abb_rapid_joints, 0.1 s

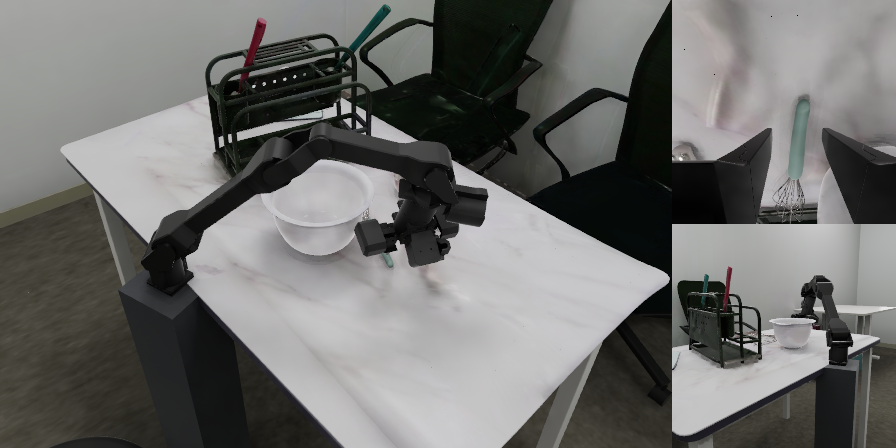R joints -61 140 126 -87 -20 66, 347 264 53, -32 22 -92, -61 -79 3, 38. Camera 714 -542 821, -41 66 -63, 85 53 0
MoveAbsJ [-60.7,140.0,126.3,-86.8,-20.0,65.7], vmax, fine, tool0;
g_MoveTo 38.3;

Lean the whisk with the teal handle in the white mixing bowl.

MoveAbsJ [-60.3,140.9,125.3,-86.6,-21.0,66.0], vmax, fine, tool0;
g_MoveTo 39.7;
